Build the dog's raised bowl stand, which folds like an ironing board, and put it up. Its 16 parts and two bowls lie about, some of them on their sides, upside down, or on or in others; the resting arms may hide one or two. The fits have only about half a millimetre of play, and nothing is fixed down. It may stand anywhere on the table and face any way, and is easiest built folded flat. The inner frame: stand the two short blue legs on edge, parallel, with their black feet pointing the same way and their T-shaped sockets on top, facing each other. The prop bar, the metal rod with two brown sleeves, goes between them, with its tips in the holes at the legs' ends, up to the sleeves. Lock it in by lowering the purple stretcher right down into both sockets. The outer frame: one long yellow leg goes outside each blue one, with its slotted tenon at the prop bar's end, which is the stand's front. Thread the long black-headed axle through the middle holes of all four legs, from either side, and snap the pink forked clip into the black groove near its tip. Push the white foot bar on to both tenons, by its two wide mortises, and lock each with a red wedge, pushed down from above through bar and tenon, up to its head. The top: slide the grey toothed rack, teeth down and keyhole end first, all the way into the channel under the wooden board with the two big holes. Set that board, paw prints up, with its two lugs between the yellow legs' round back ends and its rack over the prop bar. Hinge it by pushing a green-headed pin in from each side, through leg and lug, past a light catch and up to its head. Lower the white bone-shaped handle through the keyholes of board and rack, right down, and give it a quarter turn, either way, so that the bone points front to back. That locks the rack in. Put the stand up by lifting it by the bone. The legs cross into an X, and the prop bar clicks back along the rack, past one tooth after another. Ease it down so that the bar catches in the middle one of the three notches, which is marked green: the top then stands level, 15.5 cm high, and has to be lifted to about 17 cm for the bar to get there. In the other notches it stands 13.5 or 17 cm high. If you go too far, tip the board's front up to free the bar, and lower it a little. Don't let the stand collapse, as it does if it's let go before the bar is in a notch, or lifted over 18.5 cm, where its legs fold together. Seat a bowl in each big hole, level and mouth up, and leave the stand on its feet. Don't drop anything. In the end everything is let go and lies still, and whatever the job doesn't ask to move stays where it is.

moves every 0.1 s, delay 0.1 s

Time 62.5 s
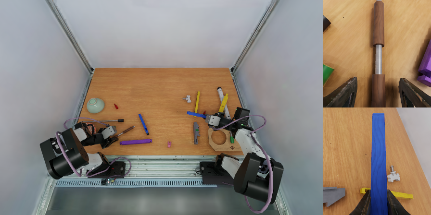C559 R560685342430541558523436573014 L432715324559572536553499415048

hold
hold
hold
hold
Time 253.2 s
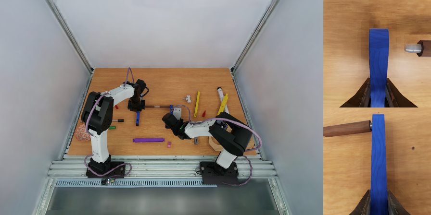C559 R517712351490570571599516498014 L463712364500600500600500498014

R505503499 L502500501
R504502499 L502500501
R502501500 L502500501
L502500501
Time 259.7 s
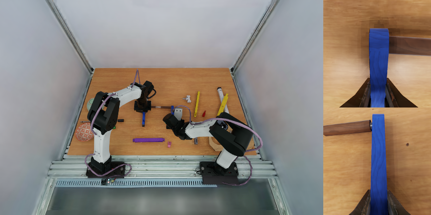C559 R518713351491571570599515496014 L472714362499600500600501499014

R498499501
R498499501
R498499501
R498499501
R498499501
R498499500
R498499500
R498499500
R498499500
R498499500
R498499500
hold
R498500500500499499490 L501500499
R498500500500499498490 L502500498
R498501501500499496490 L502500498
R498501501500499494490 L502500498
R498502501500498493490 L501500498
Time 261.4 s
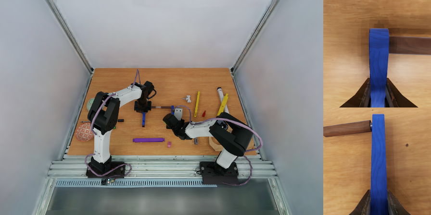C559 R518713351492571570599515496014 L472714362499600499600501498014

R497503501500498492490
R497504501499497491490
R497505500499497490490
R497505499499496489490
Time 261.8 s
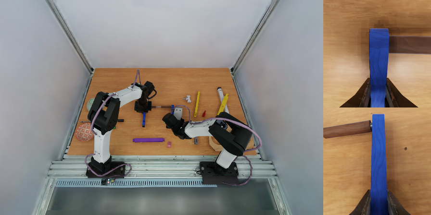C559 R519713352494570571599513495014 L472714362499600499600501499014

R497506498499496488490
R497507497498496488490 L501500498500499499490
R497507497498496488490 L502500497
R498506497498496490490 L502500497
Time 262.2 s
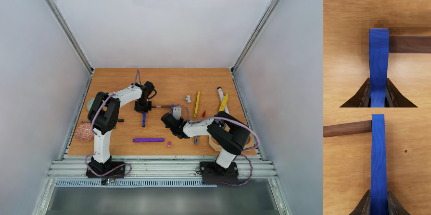C559 R518713353498570571600507496014 L472714362499600499600501499014

R498506497498497491490 L501500497
R499508497498497493490 L499502498
R501509497498497493490 L496505499
R501509497498497494490 L497504500
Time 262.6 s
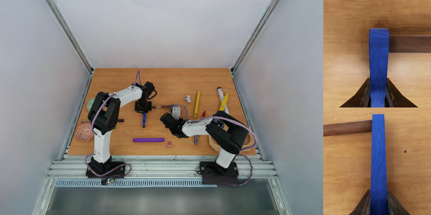C559 R518714352500571571600504497014 L472714361499600499600501500014

R501507498499498496490 L498502501
R501507498499498496490 L498501502
R501508498499499496490 L498502502
R501508498499499497490 L498502501
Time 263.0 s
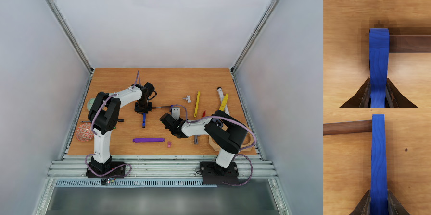C559 R519715352500571570600502498014 L472715361499600499600501500014

R501507498499499497490 L498502501
R501505498 L497502501
R501505499 L497502501
R501505499 L497502501
R501505498 L497502501
R501504499 L498502500
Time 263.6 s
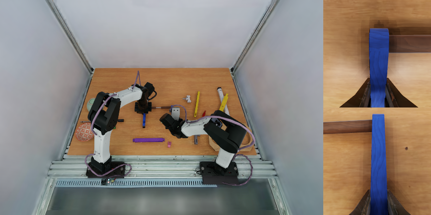C559 R519716352501571570600501498014 L473715361499600499600501499014

R500503499 L499502500
R500502499
R501502499 L499502500
R501502499
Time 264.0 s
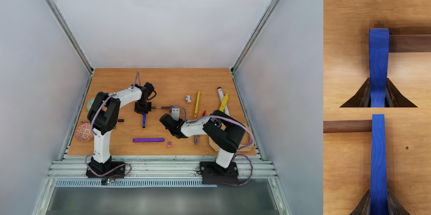C559 R519716352501571570600500498014 L472715361500600499600500500014

R501502499
R500501499 L499502500
R500501499 L499502500
R501501499
R501501499
hold
L499502500
hold
hold
hold
L499502500
hold
hold
hold
hold
L500501500
R500501500 L502501500
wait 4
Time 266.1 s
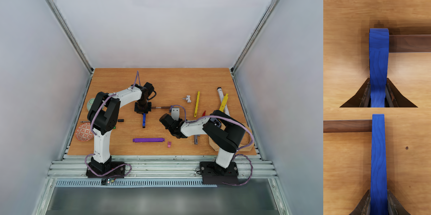C559 R519716352501571570600500499014 L472715361500600499600500500014

R500501500500500500533 L501501500500500500533
R501501500500500500533 L501501500500500500533
R501500500500500500529 L500501500500500500529
R503500500 L498501498
R503500501 L497501497
